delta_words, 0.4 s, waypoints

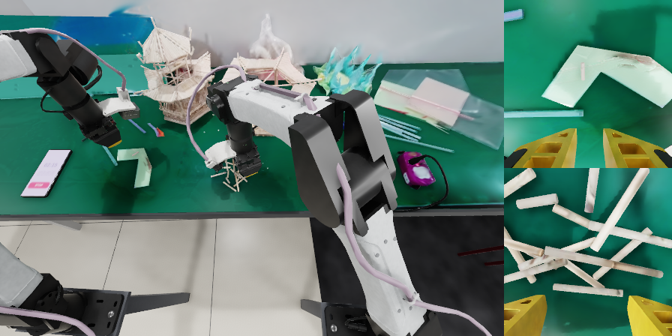R -40 507 314, 0 100 1, -42 -1 91, 54. L -387 429 346, -1 100 0, 65 1 -76, 17. Camera 528, -3 86 50, 100 3 0

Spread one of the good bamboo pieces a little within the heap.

R down 11 near 1 tipaway 0 open 1 L right 0 open 1
